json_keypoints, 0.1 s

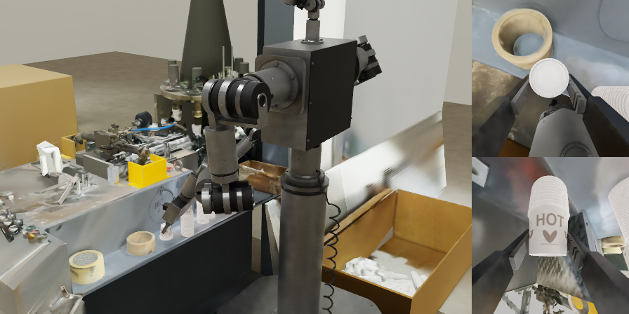R 509 -99 100, 51 49 -71, -71 71 -1, 37. L 396 276 75, 48 14 -87, 28 -96 -1, 37. Camera -758 1444 939, 55 -76 -34, -81 -59 0
{"right": {"points": [448.1, -158.2, 184.6, 529.0, -119.0, 100.1, 488.7, -79.0, 99.3]}, "left": {"points": [338.5, 258.7, 179.4, 403.8, 248.5, 75.3, 388.0, 303.2, 75.6]}}

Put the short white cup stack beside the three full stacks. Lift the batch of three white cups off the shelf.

{"right": {"points": [384.6, -137.3, 163.9, 451.5, -78.9, 78.6, 403.5, -50.7, 78.4]}, "left": {"points": [338.5, 258.6, 179.4, 403.6, 249.4, 75.3, 388.3, 302.3, 75.6]}}
